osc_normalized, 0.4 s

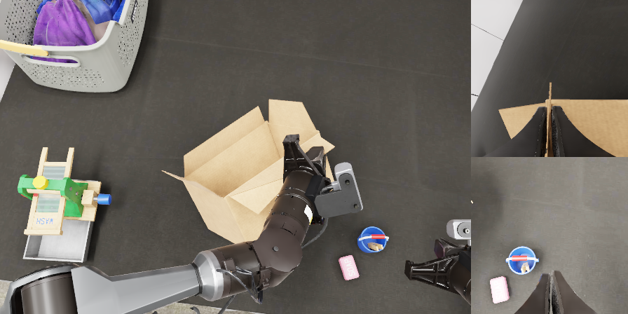R 224 -315 214, 57 6 -82, 10 -100 0, 0. L 351 -117 221, 85 -30 -43, -52 -41 -75, 3. Camera 85 -12 854, 36 4 -93, 12 -99 0

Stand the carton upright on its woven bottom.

[0.000, 0.000, 0.000, 0.000, 0.000, 0.000, 1.00, 0.136, 0.155, 0.006, 0.002, -0.001, 0.000, 1.00]
